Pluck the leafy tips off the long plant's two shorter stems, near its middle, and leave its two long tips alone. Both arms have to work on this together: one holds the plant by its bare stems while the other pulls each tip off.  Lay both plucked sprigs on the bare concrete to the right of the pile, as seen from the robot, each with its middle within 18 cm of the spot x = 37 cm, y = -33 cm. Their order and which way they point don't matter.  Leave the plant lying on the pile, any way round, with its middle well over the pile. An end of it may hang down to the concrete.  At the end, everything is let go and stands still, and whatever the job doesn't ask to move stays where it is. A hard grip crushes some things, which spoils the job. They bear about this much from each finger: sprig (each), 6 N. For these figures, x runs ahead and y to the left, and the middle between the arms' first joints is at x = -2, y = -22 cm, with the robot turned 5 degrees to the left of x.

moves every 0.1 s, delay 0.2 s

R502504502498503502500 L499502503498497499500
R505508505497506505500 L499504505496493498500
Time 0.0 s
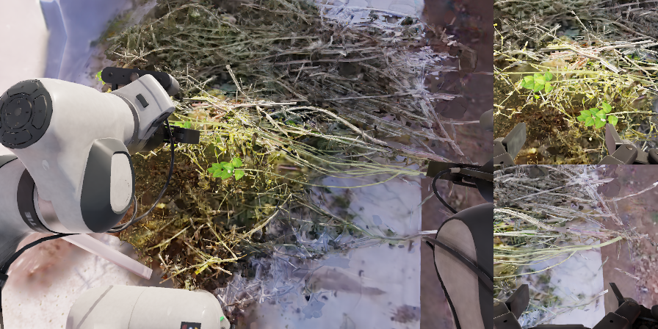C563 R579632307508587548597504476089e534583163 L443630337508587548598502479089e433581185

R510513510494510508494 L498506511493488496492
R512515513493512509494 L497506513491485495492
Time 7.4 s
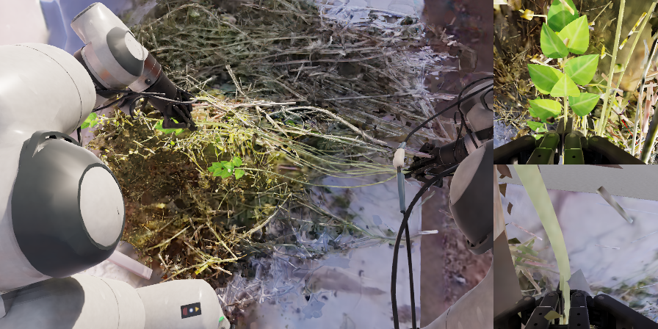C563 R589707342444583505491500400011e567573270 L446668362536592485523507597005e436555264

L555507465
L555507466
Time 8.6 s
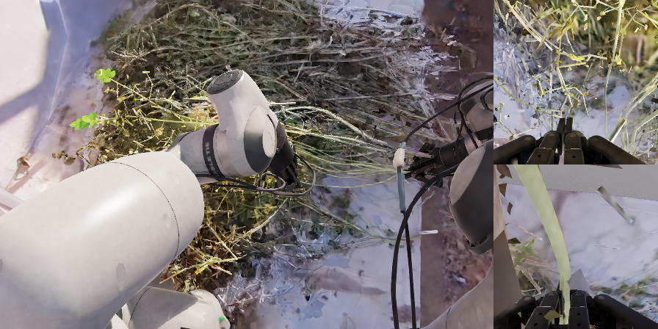C563 R589707342444583505491500400011e567573270 L514676319535592485523507597005e445554236

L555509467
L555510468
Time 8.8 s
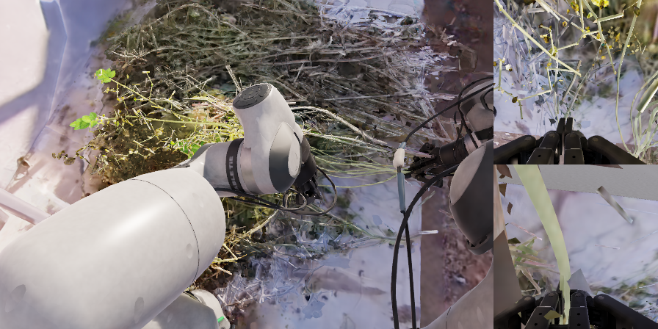C563 R589707342444583505491500400011e567573270 L525677312535592485523507597005e446554237

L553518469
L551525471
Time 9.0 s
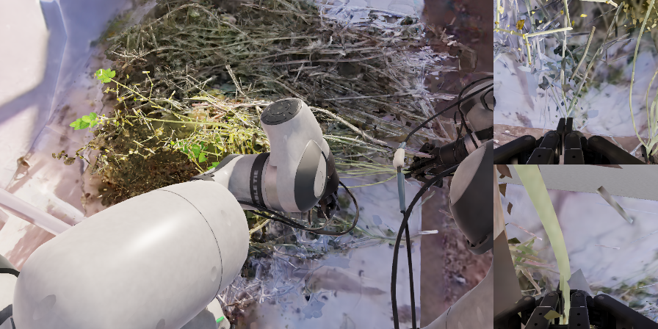C563 R589707342444583505491500400011e567573270 L537679305535592485523507597005e448554239

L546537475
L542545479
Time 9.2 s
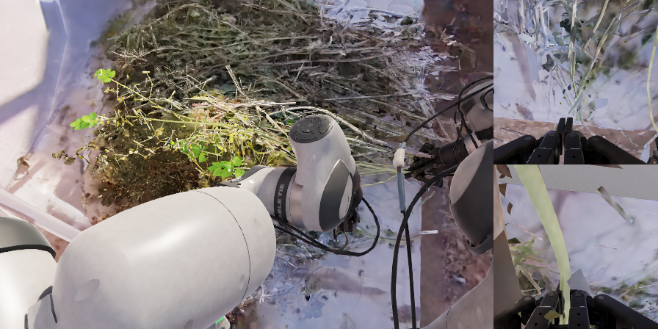C563 R589707342444583505491500400011e567573270 L547684298535592485523507597005e452554246

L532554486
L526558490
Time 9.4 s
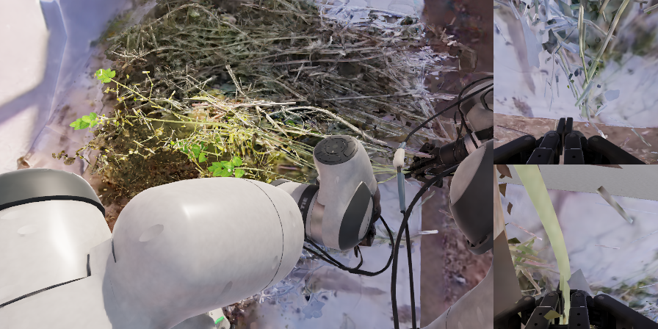C563 R589707342444583505491500400011e567573270 L556693293535592485523507597005e458557258

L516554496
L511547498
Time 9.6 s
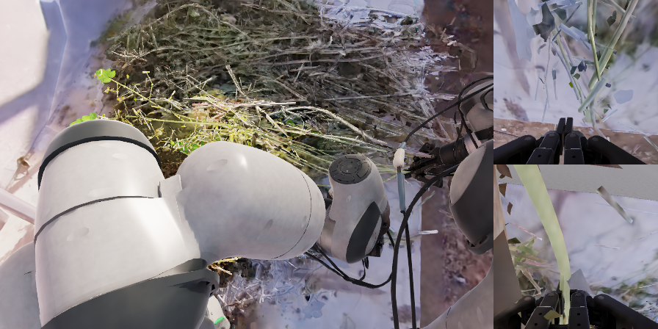C563 R589707342444583505491500400011e567573270 L561705290536592485523507597005e466562271

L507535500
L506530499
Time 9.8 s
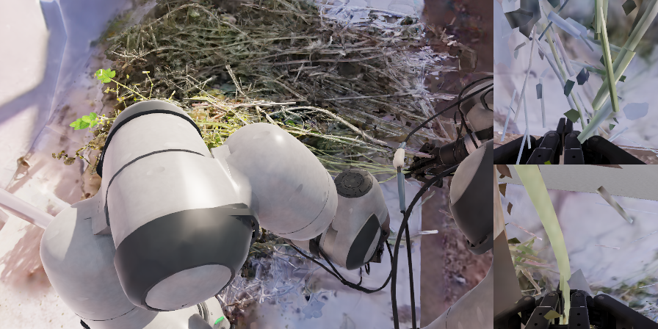C563 R589707342444583505491500400011e567573270 L564715290536592485522507597005e472568280

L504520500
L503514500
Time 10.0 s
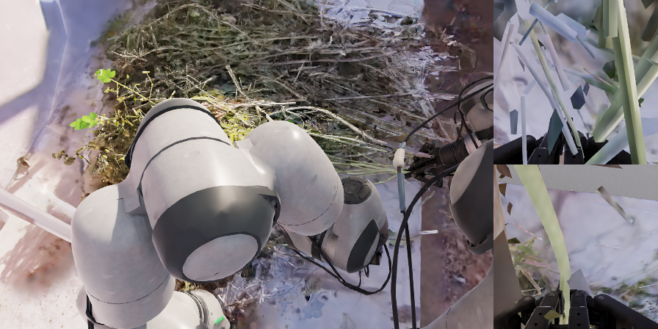C563 R589707342444583505491500400011e567573270 L565721289536592485522507597005e476573284

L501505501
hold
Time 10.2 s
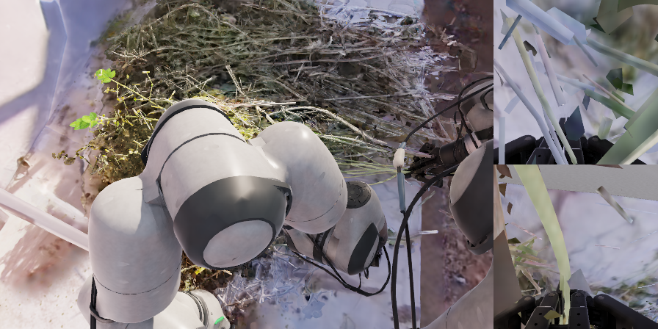C563 R589707342444583505491500400011e567573270 L565724289536592485522507597005e478575286

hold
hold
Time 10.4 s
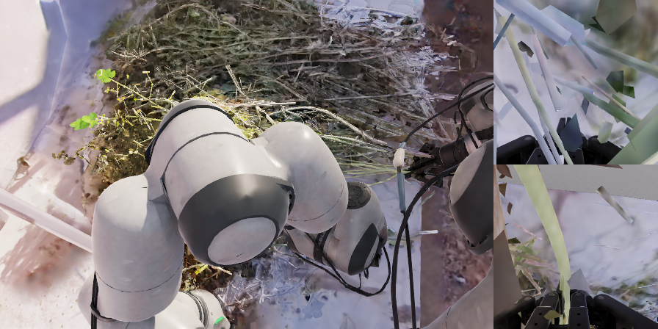C563 R589707342444583505491500400011e567573270 L565725289536592485522507597005e478576287

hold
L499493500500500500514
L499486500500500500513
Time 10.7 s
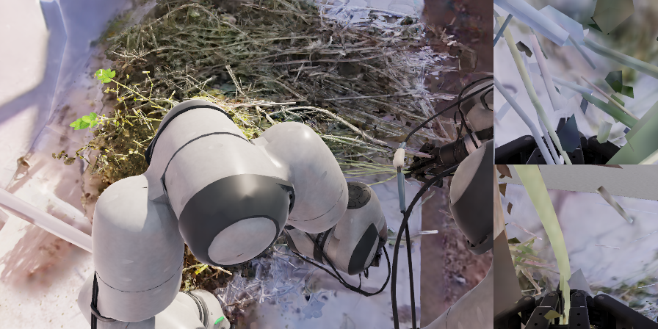C563 R589707342444583505491500400011e567573270 L565725289536592485522507597005e478576286

L497473500500500500510
L496467499
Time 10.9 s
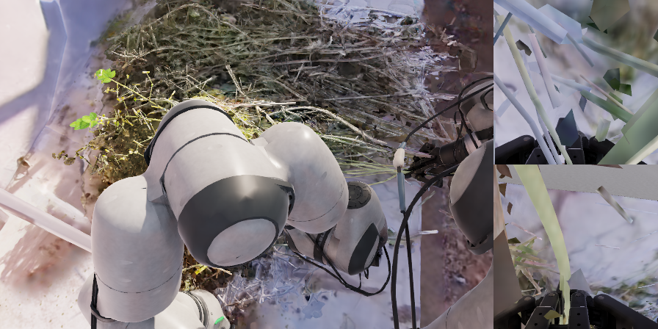C563 R589707342444583505491500400011e567573270 L566723290536592486523506597017e477574285

L493457500
L493452500
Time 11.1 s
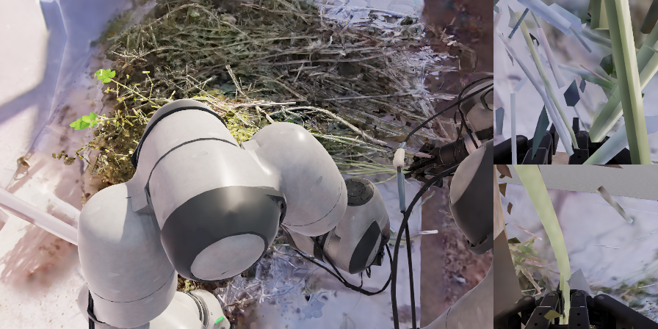C563 R589707342444583505491500400011e567573270 L565716290536592486523506597018e474569280

L488444503
L483442505
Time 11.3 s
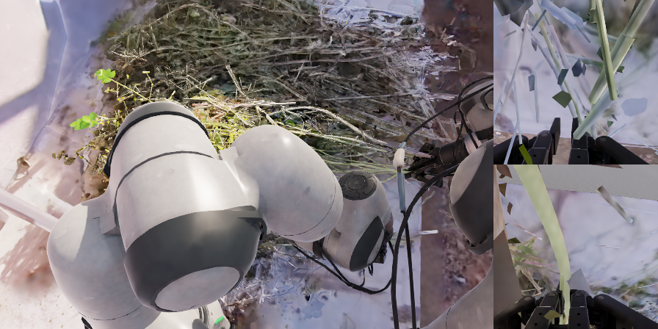C563 R589707342444583505491500400011e567573270 L564706290536592486523505597018e468563272

L473445510
L468449514
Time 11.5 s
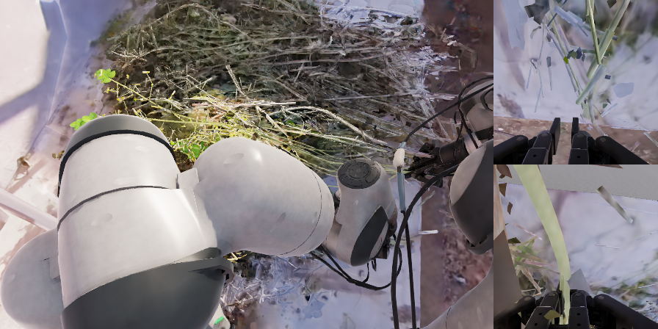C563 R589707342444582505491500400011e567573270 L561694292536592487522505597018e461558261

L459460520
L454467523
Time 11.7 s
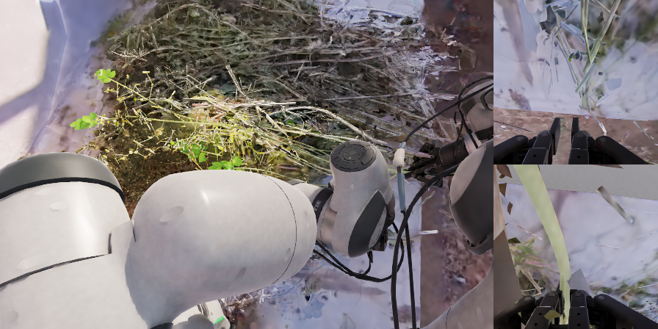C563 R589707342444582505491500400011e567573270 L555683295536592487522505597018e454555249

L448480527501500500500
L447487528
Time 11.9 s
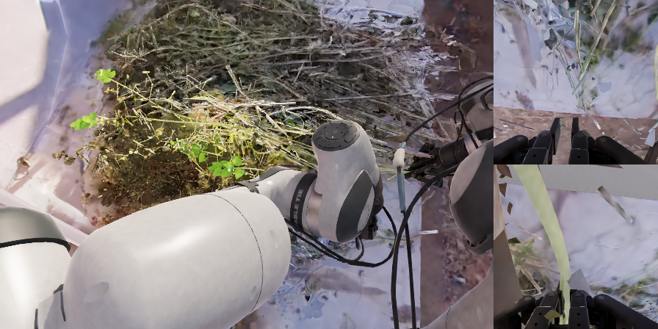C563 R589707342444582505491500400011e567573270 L546675300536592486522506597018e449554239

L446496528502500500500
L445500530503501499500
